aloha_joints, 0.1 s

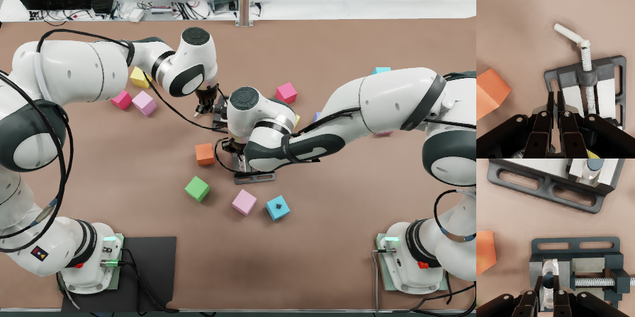R joints 42 28 19 -111 -13 139 64, 301 25 88, 1 3 -100, 10 -99 -2, 15. L joints -35 21 -7 -115 5 136 -110, 458 137 121, 0 0 -100, 91 -41 0, 7. Camera -85 24 1035, 36 1 -93, 0 -100 -1
[-0.606, 0.358, -0.117, -2.013, 0.079, 2.366, -1.921, 0.07, 0.740, 0.487, 0.339, -1.940, -0.222, 2.423, 1.109, 0.17]

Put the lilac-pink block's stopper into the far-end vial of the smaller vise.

[-0.606, 0.358, -0.117, -2.013, 0.079, 2.367, -1.921, 0.07, 0.750, 0.511, 0.332, -1.931, -0.229, 2.432, 1.116, 0.17]
